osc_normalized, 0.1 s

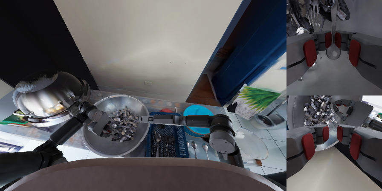R 361 9 292, 31 72 -62, -19 68 70, 26. L 363 300 22, -2 -6 -100, -92 39 0, 18. Base. Head 0 50. Camera 78 0 892, 63 0 -77, 0 -100 0

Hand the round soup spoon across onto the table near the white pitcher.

[0.000, 0.000, 0.000, 0.000, 0.000, 0.000, 0.38, 0.000, 0.000, 0.000, 0.000, 0.000, 0.000, 0.56, 0.000, 0.000, 0.000, 0.000, 0.000]
